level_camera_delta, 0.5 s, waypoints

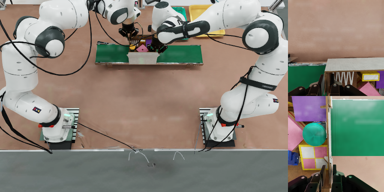R 96 969 628, 0 99 -17, 100 0 1, 18. L -89 970 761, 0 100 0, 100 0 1, 17. Camera 1124, 1 95 33, 100 -1 0

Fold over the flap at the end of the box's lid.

R501502500500500500505 L499501498500500500505
